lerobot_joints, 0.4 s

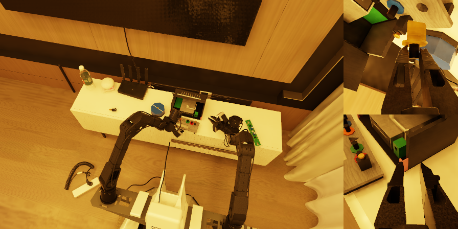R joints 9 119 -72 -46 41 -21, 526 -136 100, 56 76 -32, 80 -60 -1, 15. L joints -39 112 -80 -6 44 120, 466 114 88, 66 13 -74, -58 71 -40, 9. Camera -202 -51 1320, 49 12 -86, 24 -97 1
{"right_j1.pos": 8.6, "right_j2.pos": 118.5, "right_j3.pos": -72.0, "right_j4.pos": -46.1, "right_j5.pos": 40.6, "right_j6.pos": -21.1, "right_grip.pos": 15, "left_j1.pos": -39.3, "left_j2.pos": 112.5, "left_j3.pos": -79.6, "left_j4.pos": -6.2, "left_j5.pos": 44.0, "left_j6.pos": 119.8, "left_grip.pos": 9}

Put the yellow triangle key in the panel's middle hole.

{"right_j1.pos": 8.6, "right_j2.pos": 118.5, "right_j3.pos": -72.0, "right_j4.pos": -46.1, "right_j5.pos": 40.6, "right_j6.pos": -21.1, "right_grip.pos": 15, "left_j1.pos": -43.5, "left_j2.pos": 119.8, "left_j3.pos": -94.5, "left_j4.pos": 3.7, "left_j5.pos": 47.5, "left_j6.pos": 133.8, "left_grip.pos": 0}
